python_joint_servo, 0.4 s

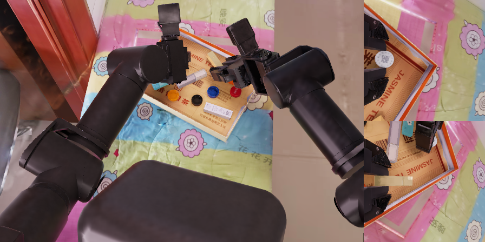R joints -52 -18 57 -61 -41 42 9, 625 -46 41, 49 42 -76, 64 -77 -1, 17. L joints -46 1 -29 -51 57 42 47, 641 94 38, 54 10 -84, 20 -98 1, 29. Camera 51 3 1002, 39 4 -92, 10 -99 0
right.servo_j([-0.911, -0.312, 0.988, -1.058, -0.710, 0.736, 0.158])
right.gripper.move(0.017)
left.servo_j([-0.810, 0.013, -0.508, -0.887, 1.000, 0.737, 0.819])
left.gripper.move(0.029)

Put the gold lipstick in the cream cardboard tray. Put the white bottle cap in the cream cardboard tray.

right.servo_j([-0.910, -0.297, 0.998, -1.012, -0.697, 0.704, 0.170])
right.gripper.move(0.028)
left.servo_j([-0.827, 0.010, -0.547, -0.824, 1.006, 0.692, 0.792])
left.gripper.move(0.041)
